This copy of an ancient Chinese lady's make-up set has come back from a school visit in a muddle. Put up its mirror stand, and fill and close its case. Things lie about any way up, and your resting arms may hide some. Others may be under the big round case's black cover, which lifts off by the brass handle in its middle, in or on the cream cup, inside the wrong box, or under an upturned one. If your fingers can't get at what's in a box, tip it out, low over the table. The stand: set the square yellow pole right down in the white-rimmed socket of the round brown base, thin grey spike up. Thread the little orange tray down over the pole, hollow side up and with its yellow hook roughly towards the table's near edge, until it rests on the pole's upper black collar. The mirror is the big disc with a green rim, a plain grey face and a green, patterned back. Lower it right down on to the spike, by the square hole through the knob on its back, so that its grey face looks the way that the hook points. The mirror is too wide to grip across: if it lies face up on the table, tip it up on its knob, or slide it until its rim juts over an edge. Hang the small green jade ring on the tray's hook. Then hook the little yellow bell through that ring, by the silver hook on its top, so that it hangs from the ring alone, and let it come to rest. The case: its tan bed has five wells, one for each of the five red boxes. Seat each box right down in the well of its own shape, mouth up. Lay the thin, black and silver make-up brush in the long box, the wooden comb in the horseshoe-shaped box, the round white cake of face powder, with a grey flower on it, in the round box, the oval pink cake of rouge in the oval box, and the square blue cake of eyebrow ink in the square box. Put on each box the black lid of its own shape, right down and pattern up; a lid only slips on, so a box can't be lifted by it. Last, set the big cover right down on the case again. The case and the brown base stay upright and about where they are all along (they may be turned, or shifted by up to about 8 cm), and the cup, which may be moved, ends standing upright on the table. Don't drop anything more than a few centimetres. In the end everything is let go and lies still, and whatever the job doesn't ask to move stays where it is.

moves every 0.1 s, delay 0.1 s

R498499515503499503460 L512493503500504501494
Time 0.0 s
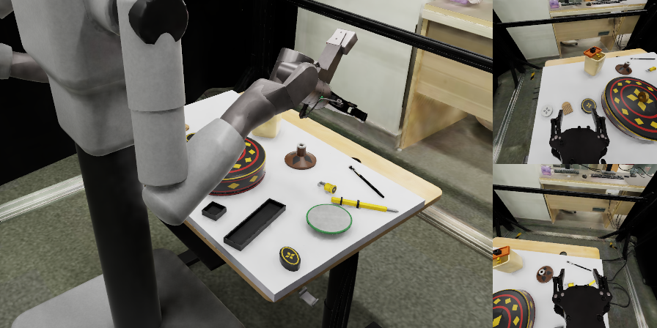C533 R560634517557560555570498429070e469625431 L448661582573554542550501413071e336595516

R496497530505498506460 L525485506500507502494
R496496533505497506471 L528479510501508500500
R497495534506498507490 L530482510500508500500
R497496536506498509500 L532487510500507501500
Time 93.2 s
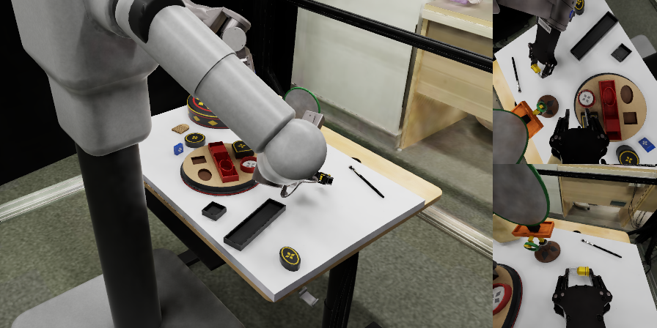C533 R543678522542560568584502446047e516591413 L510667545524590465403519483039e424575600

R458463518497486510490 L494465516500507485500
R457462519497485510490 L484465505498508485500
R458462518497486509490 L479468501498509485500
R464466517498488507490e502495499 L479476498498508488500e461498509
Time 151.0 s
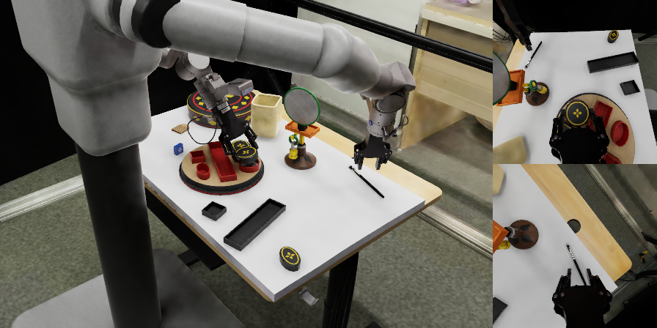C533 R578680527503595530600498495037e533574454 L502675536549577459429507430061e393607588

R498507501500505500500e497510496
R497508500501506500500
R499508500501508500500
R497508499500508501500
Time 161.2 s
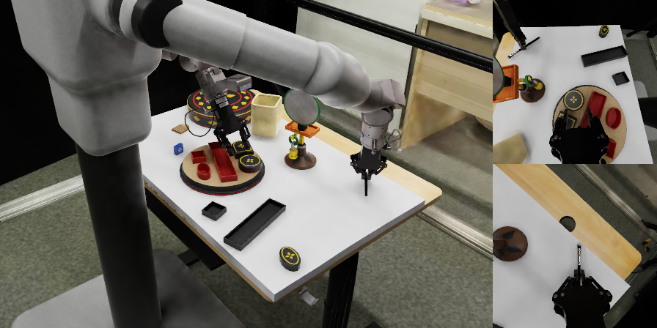C533 R577685527507595529598498482006e531579453 L495673540542577452424501435046e390602592

R500460503 L466500518493496494500
R501473503 L477502512496497497500
R501475503 L477502510496498497500
R499472501 L474498512493497493500
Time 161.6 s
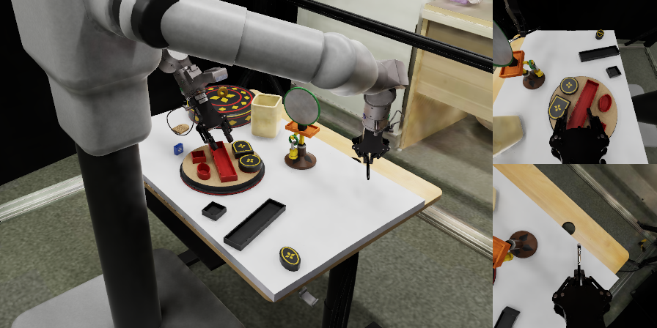C533 R577674527507595529598498482006e533573448 L485672546549569448426502433046e375597594

R500465502 L465503519493496494500
R501476502 L475504513496498498500
R500475502501499499495 L477506513497497498500
R498468501e501491490 L475503514494497494500e478490495
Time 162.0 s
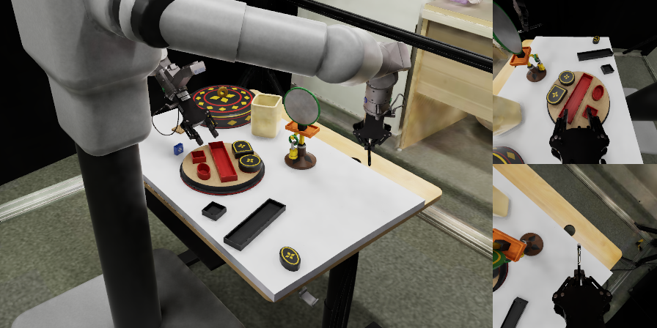C533 R576663527507595529598498482006e534569444 L475671551557561444429502430046e365592594

R500460502e502489489 L466509518494497495500e477489494
R500474503 L478508512496497498500
R500474502 L481508510497498498500
R498468501 L481506510496498496500
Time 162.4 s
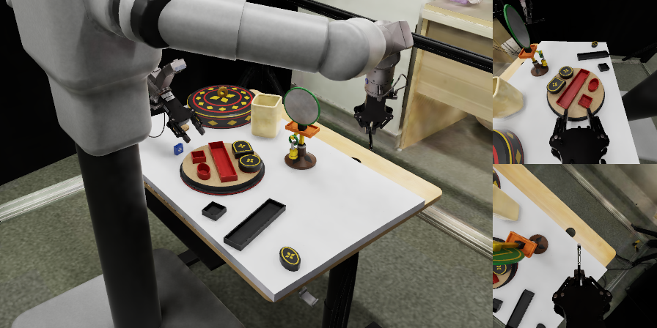C533 R576652527507595529598498482006e535565440 L466672556563552442431502428046e359588593

R499460503500499500495 L475511514495497497500
R500474503 L483508508497498498500
R494476503501499499495 L485508507498498499500
R484474501500498500495 L485506507497498497500
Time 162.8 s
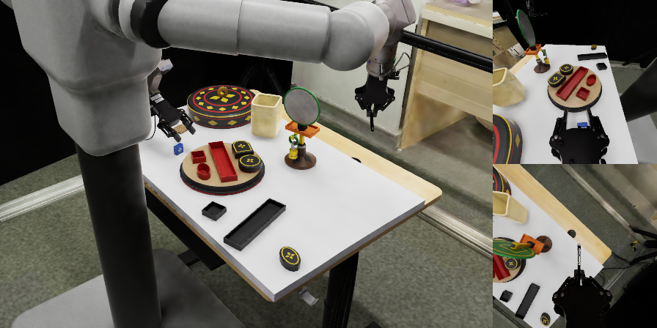C533 R574641528507595529599498483006e535560438 L460674560567546441433501425046e357587592

R480467505501497500495 L481510510497498498500
R475472506501496500495 L483511508497499498500
R470479506501495500495e500487493 L486511506497499498500
R467484506501495500495e500487494 L487511505497498498500
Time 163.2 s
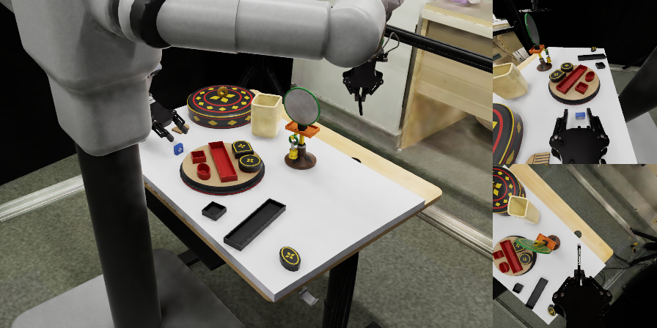C533 R563631530504595530599499488006e535557435 L454677564570541441435501424046e356588591

R482489502500497499495 L491507502
R480495502500497500495 L492507501
R471499503500496500495 L493506502498500499500
R462500506500494501495 L491508503497499499500
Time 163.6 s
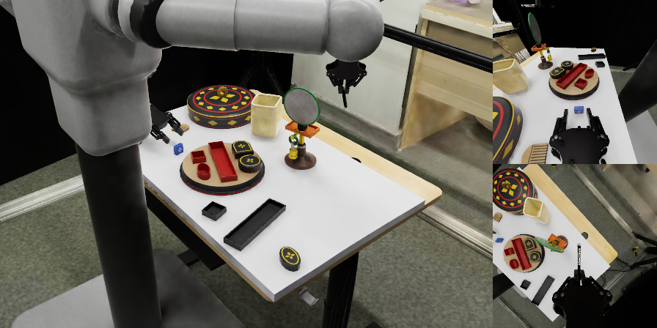C533 R554628532504595531600498493006e535554434 L451679566571538441436501423046e356590590

R476500503500497501495e500490501 L494507501
R477500503500497500495e500487502 L494506500
R472498504500495499495 L494505500499500499500
R462498506500494500495 L493506501498499498500
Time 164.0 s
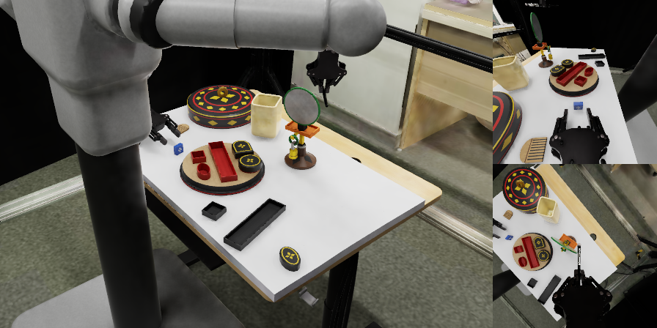C533 R542628533501595531600499498006e535553434 L449681567572536441436500423046e357592589

R476499503500497500495 L495505500
R475500504500496501495e501489506 L495505500
R469501505500495500495e501486508 L495504501
R465498505500494499495 L494505501499500499500
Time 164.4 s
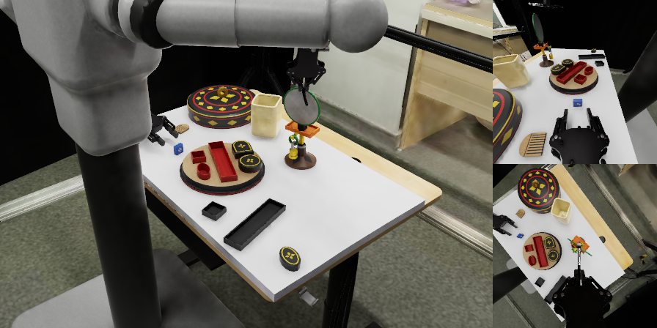C533 R531628535499595532600500504006e535552436 L447683568573535441437500422046e357593588

R477499503500496500495 L496504499
R477499504500496500495 L498503498
R469500505500496500495e500485513 L499501498
R460500505500494501495e500481517 L499501498
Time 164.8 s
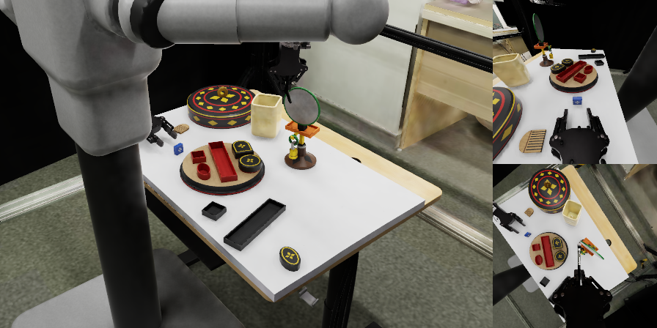C533 R519628537496595532600501509006e535549439 L446683569573534441437500422046e358594588

R480498502499496499495 L499501498
R479499503500497499495 L499501498
R470499504500496500495
R461500505500494501495e498486520
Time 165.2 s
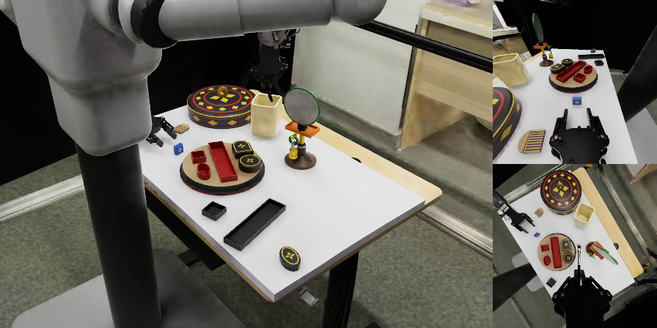C533 R508628539495595531599500514006e535545445 L446683568573534441437500422046e358594588

R477500504500496500495e498484515
R481506502500496499495
R474513504500496499495
R465519502499495500495
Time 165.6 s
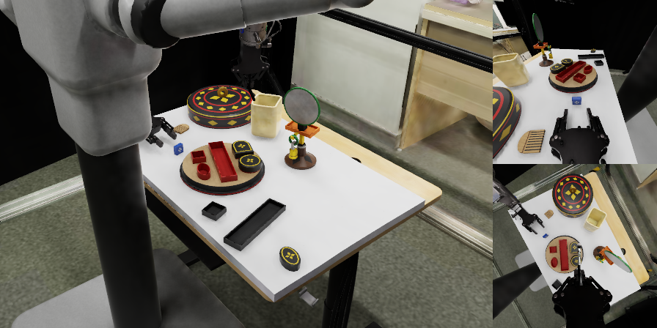C533 R498630541494595532598499519006e535543451 L446683568573534441437500422046e358594588

R477512500499496501495
R484518499499497501495
R485527501
R480534500499498501495
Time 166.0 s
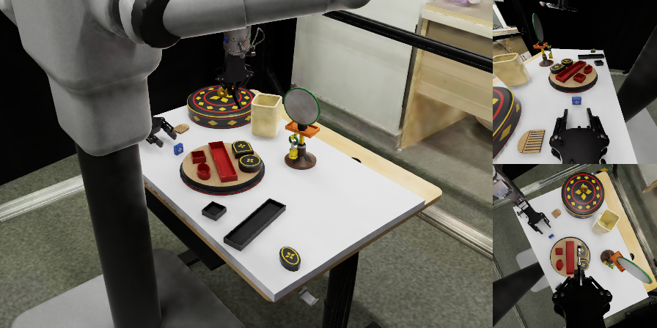C533 R490637542493594532597500523006e535546457 L446683568573534441437500422046e358594588

R487522499
R494524498
R498531500
R496533497
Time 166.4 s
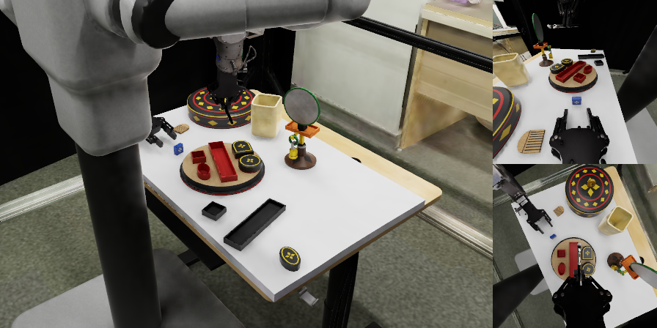C533 R487648543492594532597500524006e534553462 L446683568573534441437500422046e358594588

R495533498499499500495
R496535499
R495534497
R496530497e497524503
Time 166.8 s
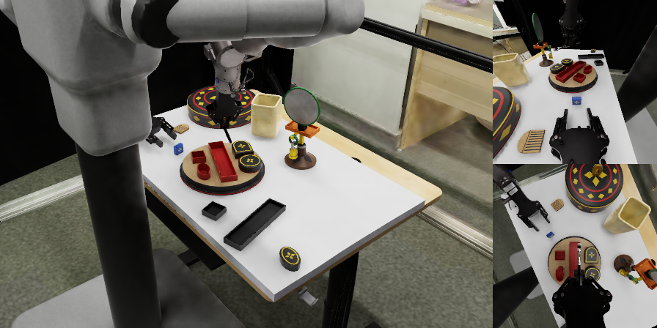C533 R485661543492594532597500525006e533560465 L446683568573534441437500422046e358594588

R498517498e498517500
R497515498
R499516500
R498517499 Le497502496
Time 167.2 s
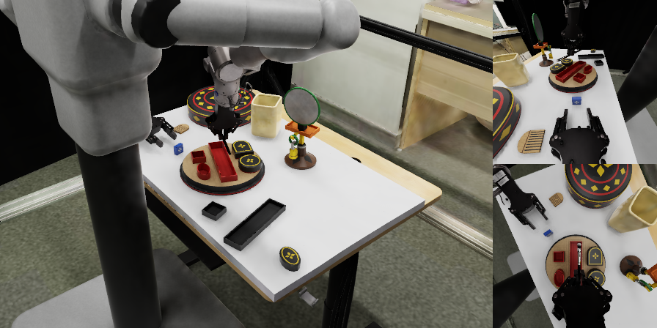C533 R485668543492594532597500525006e532566466 L446683568573534441437500422046e357594588

R498514499 Le497502496
R499511499
R499509498
R500508499
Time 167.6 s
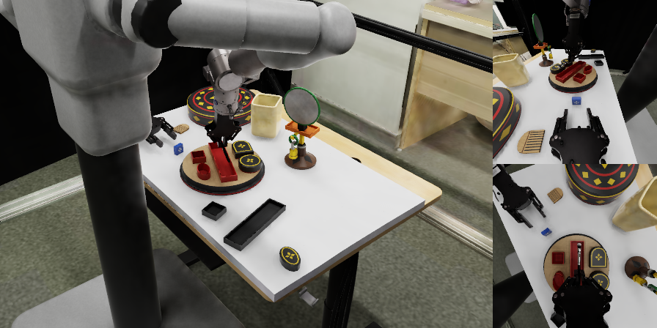C533 R484672542492595532597500525006e531569467 L446683568573534441437500422046e357595587

R499508500
R499508499
R499508499
R500505499
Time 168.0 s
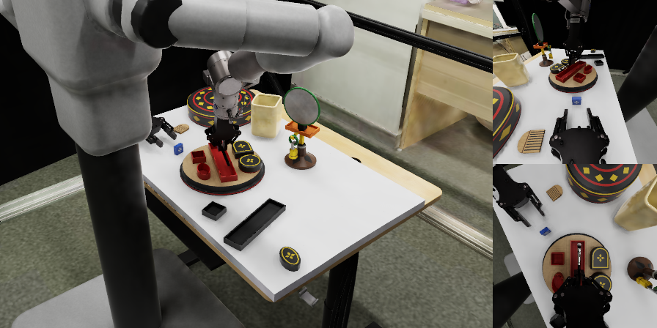C533 R484675543492595532597500525006e531570468 L446684568573534441437500422046e357595587

hold
hold
hold
R499503499500499501495
R499505499
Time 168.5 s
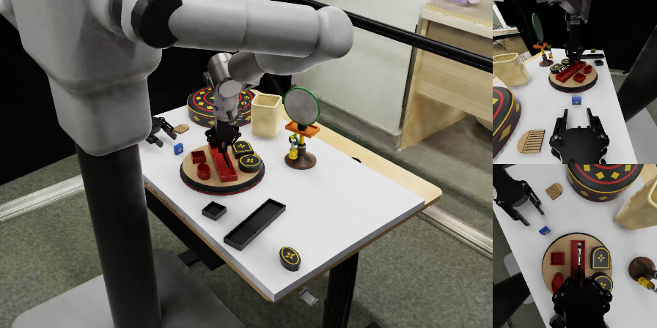C533 R484676542491594532597501526006e531571468 L446684568573534441437500422046e357595587

R500507499
R500507499
R499507499
R500507499
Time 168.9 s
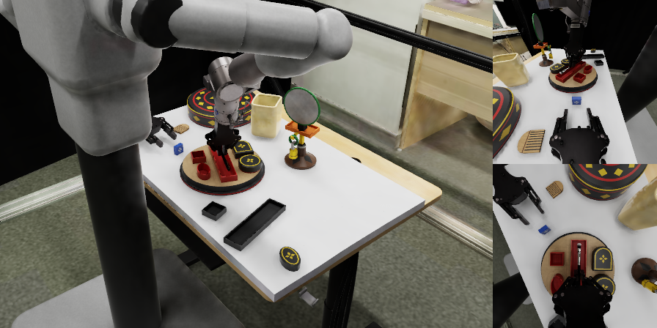C533 R484679542491594532597501526006e530572468 L446684568573534441437500422046e357595587

R499506500
R500506500
R500506500
R500507499
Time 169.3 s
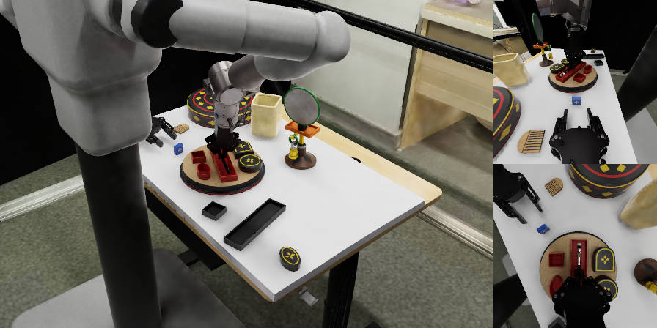C533 R484681542491594532597501526006e530573469 L446684568573534441437500422046e357595587

R499504499
R499502499
R500500500500500500514
R500500500500500500507
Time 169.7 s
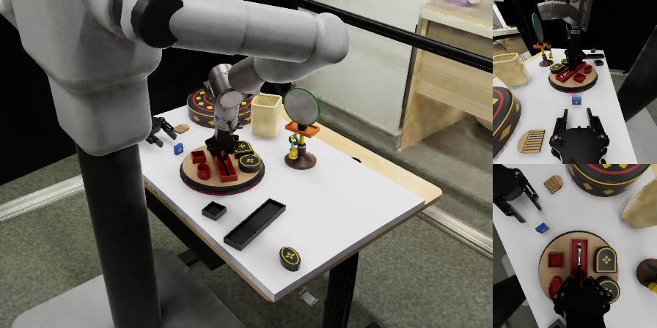C533 R484682542491594531597501526008e530574469 L446684568573534441437500422046e357595587

hold
hold
hold
hold
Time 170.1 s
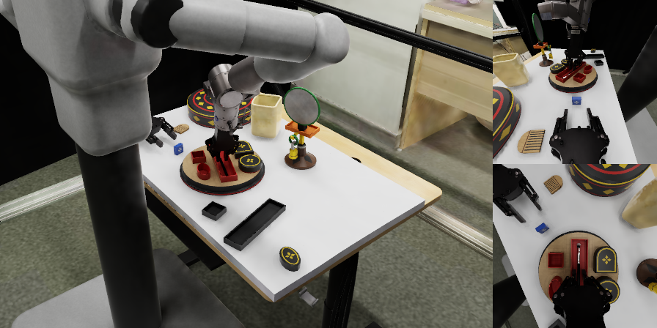C533 R484682542491594531597501526013e530573469 L446684568573534441437500422046e357595587

hold
R500491500
R500482500
R501485502
R502494502
hold
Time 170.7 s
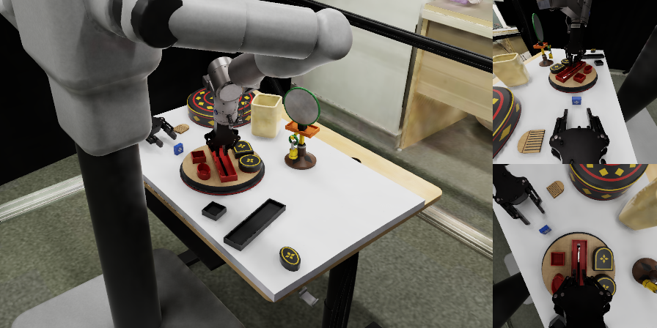C533 R484678542491594531597501526013e530571468 L446684568573534441437500422046e357595587

hold
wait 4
R505497505500500500540
R511494509500500500540
R516493513501500499536
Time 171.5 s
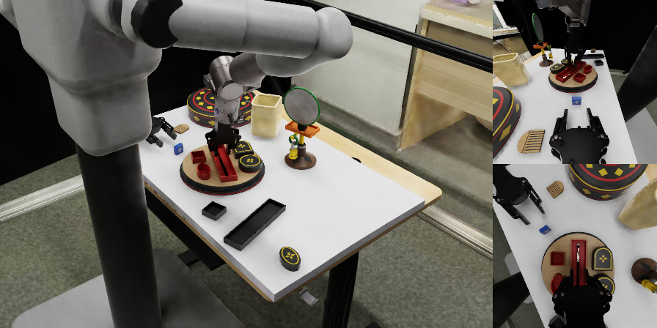C533 R485677543490595531597502526044e531570468 L446684568573534441437500422046e357595587

R515493513501500499517
R514493512500500499506
R515493513
R514494513
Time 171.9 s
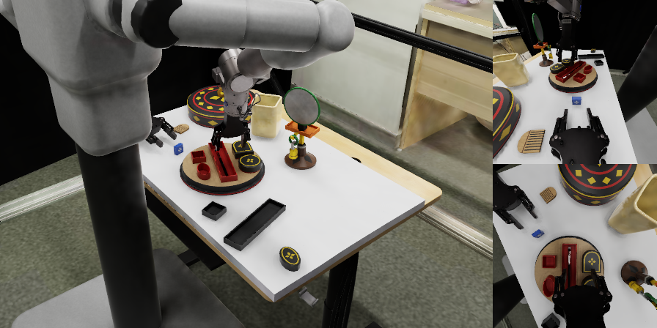C533 R491674548491595531597501526061e531568469 L446684568573534441437500422046e357595587

R512495511e501500498
R508496507501500500500e501502497
R506498505
R506499504
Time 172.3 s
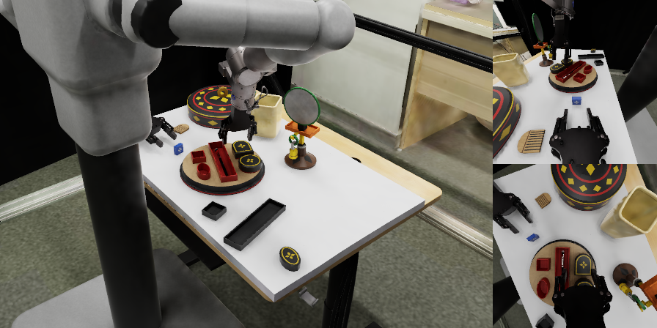C533 R494672551490594532596501526061e531567469 L446684568573534441437500422046e357595587

R507498506
R505498505
R505498504
R505497505
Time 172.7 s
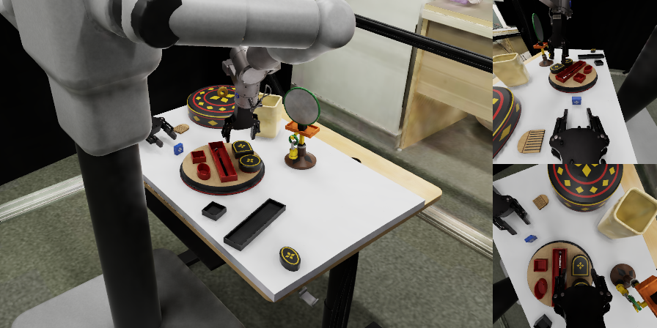C533 R496672552490594532597501526061e531566469 L446684568573534441437500422046e357595587

R505497505
R503498504
R501500502
hold
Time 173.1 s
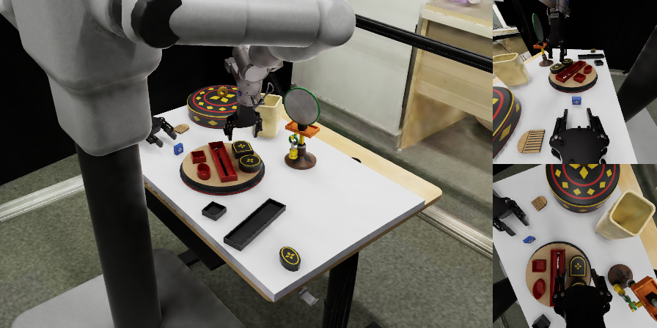C533 R498671553491594532597501526061e531566470 L446684568573534441437500422046e357595587

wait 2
R500507501
R500514500
R499517498500501500500
R498515498
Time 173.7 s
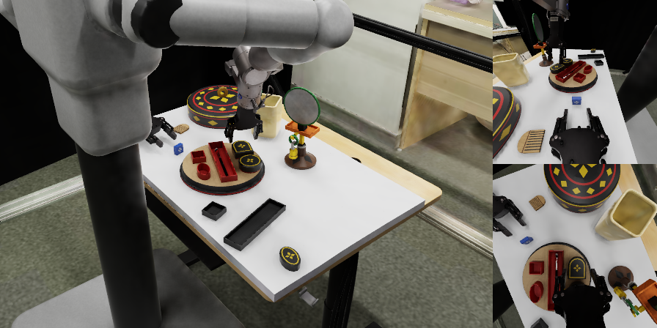C533 R498675554491594533597500525061e530568471 L446684568573534441437500422046e357595587

R498512498
R499507498
R499507499
R499508500
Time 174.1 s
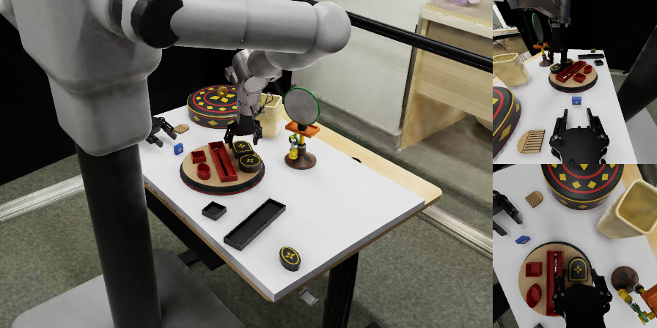C533 R498678554492594533597500525061e530570471 L446684568573534441437500422046e357595587

R498509499
R499509498
R499508498
R499505499
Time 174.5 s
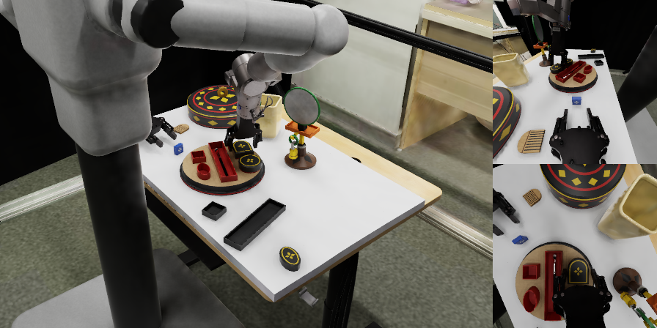C533 R498681553492594533597500525061e529571472 L446684568573534441437500422046e357595587

R498502499
R499501499500500501460e500504496
R499501499500500501460
R499501499500501500460
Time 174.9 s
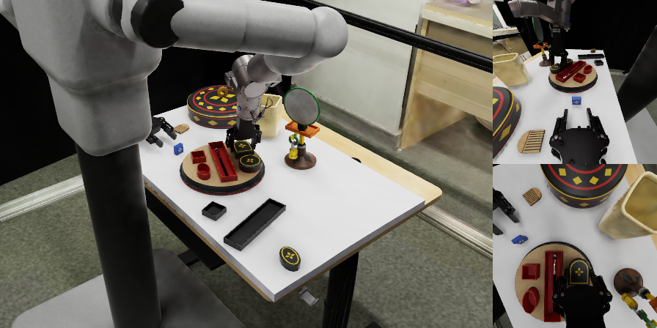C533 R498681554491594533597500525052e529572471 L446684568573534441437500422046e357595587

R500501499500500500460
R499501498500500500460
R500501499
R499501499
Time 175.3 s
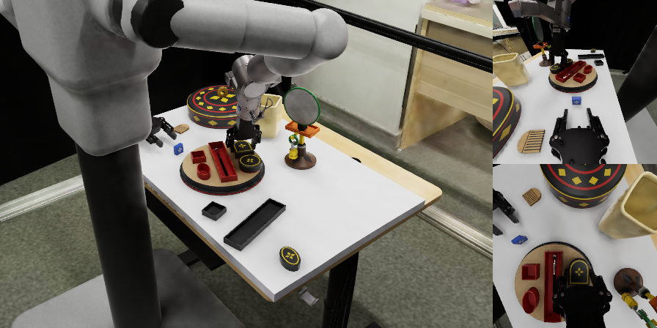C533 R498681554492594533597500525052e529573471 L446684568573534441437500422046e357595587

R499502499
R499502499
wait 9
L506503496
L510505492500501500500
L512505492
L507503497
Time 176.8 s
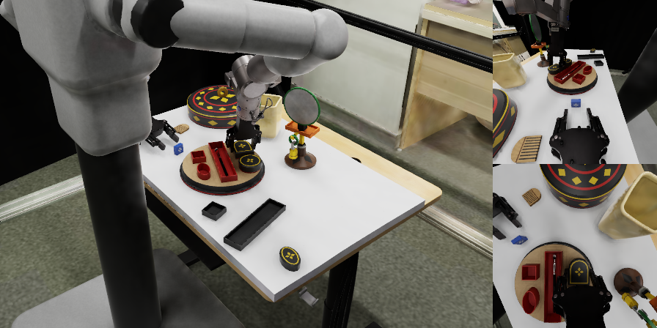C533 R498681554492594533597500525052e529573471 L449685565572534440436500423046e358597586

L506502498
L506503497500501501500
L506503496
L506503497
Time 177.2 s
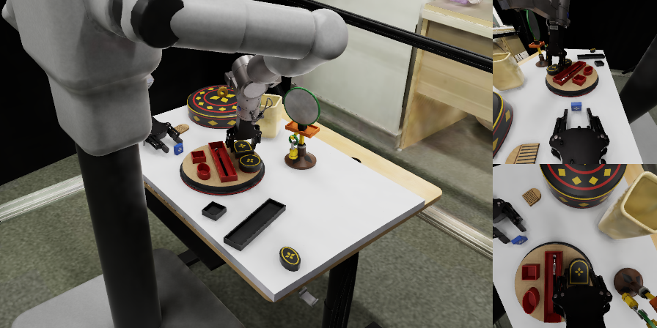C533 R498681554492594533597500525052e529573471 L451686563572534439436499424046e359598586

L505503498
L506502498501501500500
L504502498
L503501500
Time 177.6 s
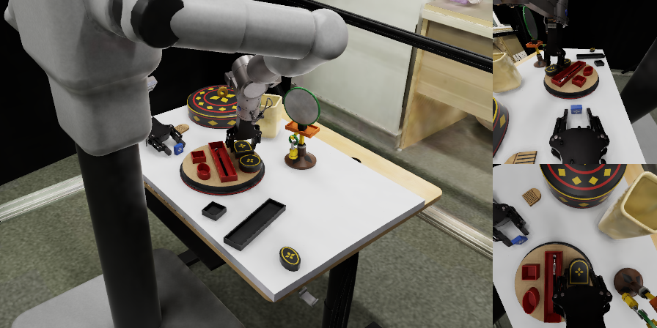C533 R498681554492594533597500525052e529573471 L453687562571534439435499424046e360599585

hold
L501501501500500500460
L500501501500500500460
L500500501500500500468
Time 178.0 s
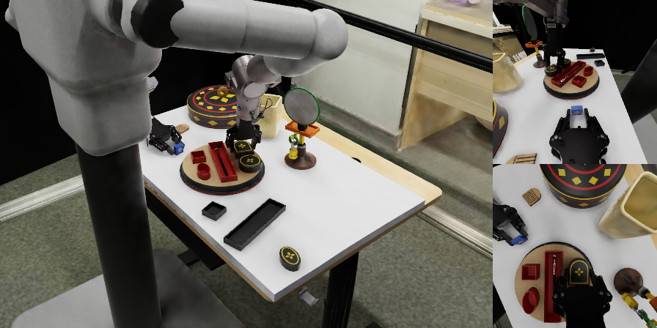C533 R498681554492594533597500525052e529573471 L453687562571534438435499424027e361600585

L500500501500500500475
L500500501500500500475
L500500502500500500475
hold
hold
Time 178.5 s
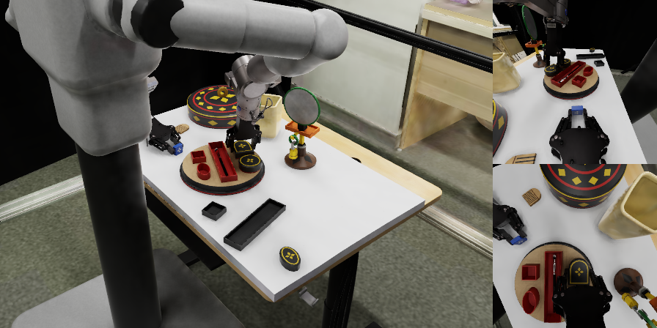C533 R498681554492594533597500525052e529573471 L453687562571534438435499424027e360599586

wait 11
R500499498 L501486499502501499490
R500497498 L501472498504503499490
R500495499 L501476497507506498490
R500494499 L501485496509508498490
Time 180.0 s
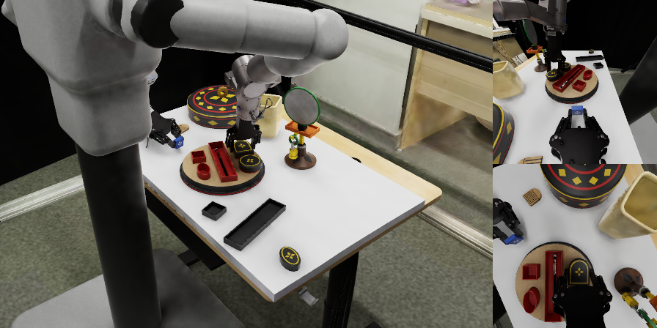C533 R497680553491594533597500525052e529572471 L454680562569537437431505427027e358595588

R500493499 L503489496509509498490
R501493500 L505488498509509497490
R501488500 L505489498510508497490
R500482500 L504489498511508498490
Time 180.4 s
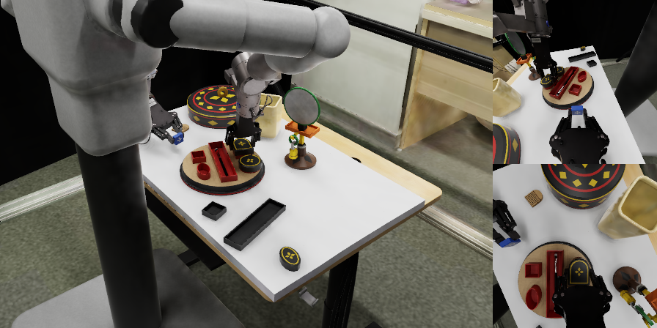C533 R497678553491594533597500525052e530570469 L455676560562543434423516438027e358591591

R506483488501499501490 L504490497511510498490
R513488475503498501490 L506491497511511497490
R515493474 L505493498509508497490
R512493473501499500490e508495467 L504493499509507497490
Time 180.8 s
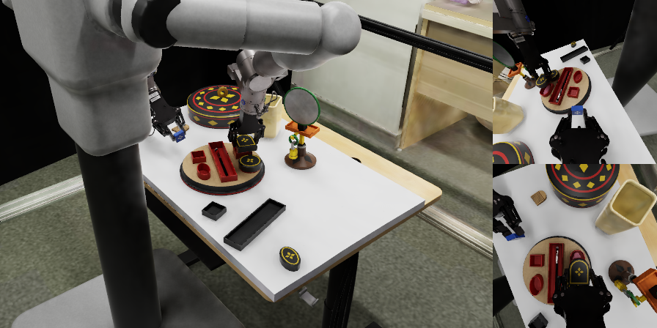C533 R501673545490593534596501526052e533567460 L456673558554551433416527453027e358588592

R512491471502498501490e507494461 L503494498510509498490
R513493471502499501490 L505493498509508498490
R513492471502499501490 L505492498510508497490
R514490469502498501490 L504493497511510497490
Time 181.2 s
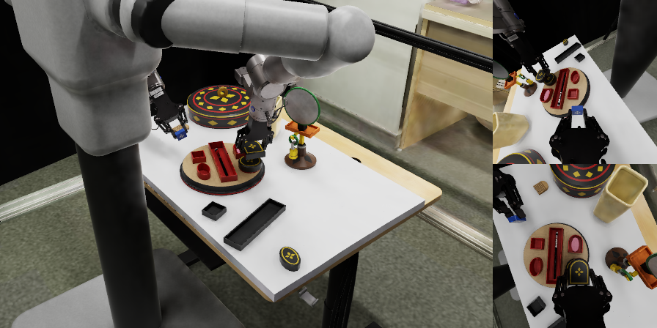C533 R505670534488592537596501530052e535564447 L457672557547559435412535468027e359587594

R514492471 L504493497509509497490
R514492472502499500490 L505493497510509497490
R513491470503498501490e494494457 L505493497512510497490
R511493477e494498466 L505492497509507497490
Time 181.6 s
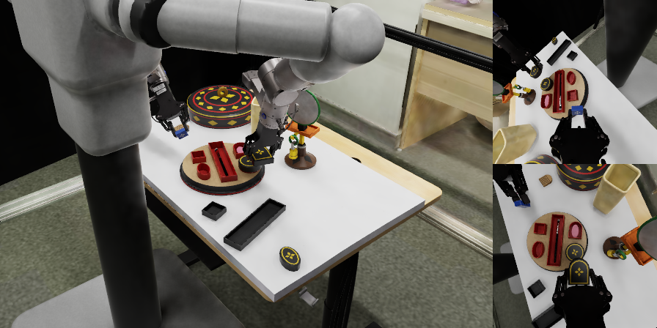C533 R510667522486591539594501533052e534560434 L458670555540567438410542487027e360586595

R509494480503500501490 L505495497510508497490
R508493477504497502490 L504499497513512497490
R512494475503498501490 L506498494513513496490
R512493480503499500490 L507498493514513496490
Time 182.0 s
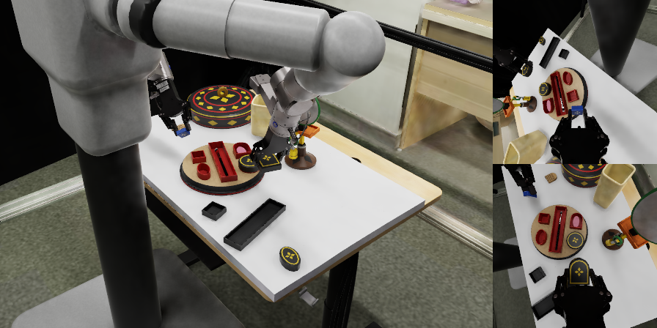C533 R514665513483589542593501536052e531558421 L460669555534576445412546508027e362586596

R508494483503498501490 L507498493514513497490
R507494485503498501490e488504475 L507497492514513496490
R508495487503498501490e488505477 L507497493514513496490
R506497488503499502490 L506497492513513496490
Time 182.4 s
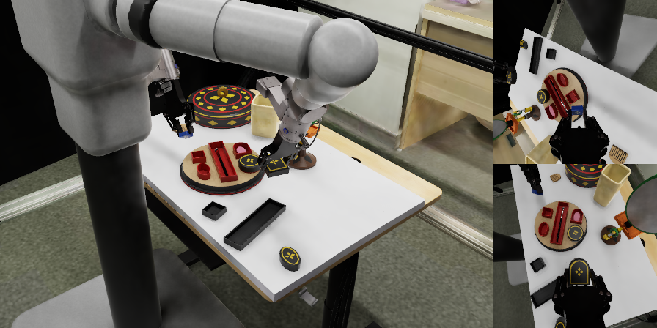C533 R517663507480587545592501539052e527558412 L461670553528586457418545535027e365589596

R505498490503498501490 L507498493513513496490e509512497
R505498491503498501490 L506499493514513496490e510513496
R504499494 L507498491513513496490
R503499498 L505499490513514497490
